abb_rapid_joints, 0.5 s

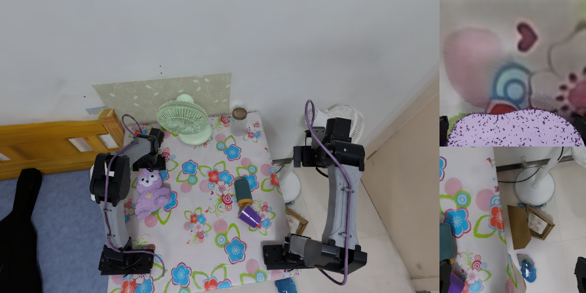R joints -14 74 91 -79 -6 -11, 272 -359 606, 47 0 -88, -2 -100 -1, 90. L joints -12 123 85 -54 -17 -21, 388 280 323, 3 29 -96, 15 -95 -28, 88. Camera -119 -37 1312, 53 -2 -85, -3 -100 0
T_ROB_R: MoveAbsJ [-13.6,74.4,90.7,-79.3,-6.3,-10.9], vmax, fine, tool0;
T_ROB_R: g_MoveTo 89.6;
T_ROB_L: MoveAbsJ [-11.6,122.8,84.6,-53.6,-17.0,-20.7], vmax, fine, tool0;
T_ROB_L: g_MoveTo 88.5;

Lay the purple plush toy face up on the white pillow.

T_ROB_L: MoveAbsJ [-11.6,122.8,84.6,-54.0,-16.9,-20.7], vmax, fine, tool0;
T_ROB_L: g_MoveTo 38.6;
